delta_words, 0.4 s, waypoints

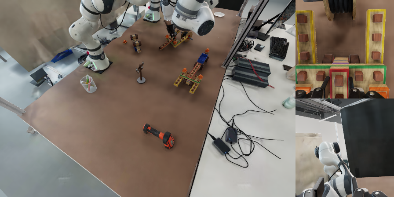R 241 238 891, 0 -9 100, 99 14 1, 47. L 241 674 1202, 31 93 21, 51 3 -86, 31. Camera 765, -1 83 56, 100 2 0

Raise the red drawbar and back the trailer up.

R right 0 tipaway 0 open 1 L right 3 away 6 tipright 2 close 31
